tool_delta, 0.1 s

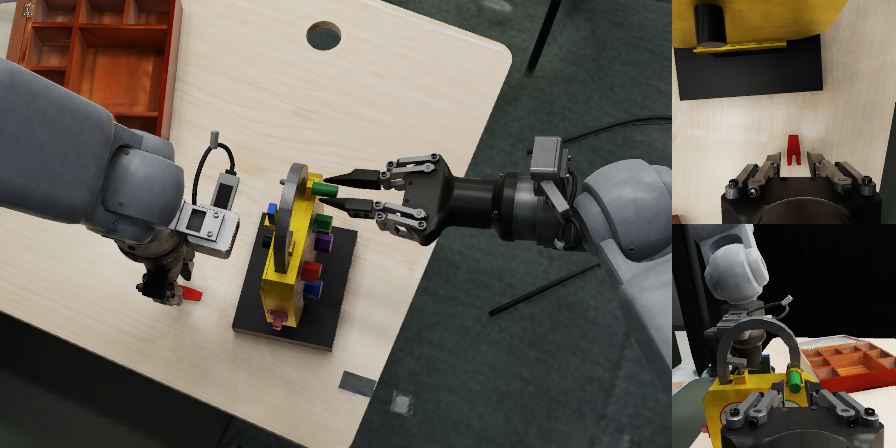R -4 824 382, -95 23 20, 21 5 98, 23. L -184 1001 336, 0 100 0, -25 0 -97, 30. Camera 1015, 0 92 39, 100 0 0

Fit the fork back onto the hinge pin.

R500500500500500500501 L500500504500500500501
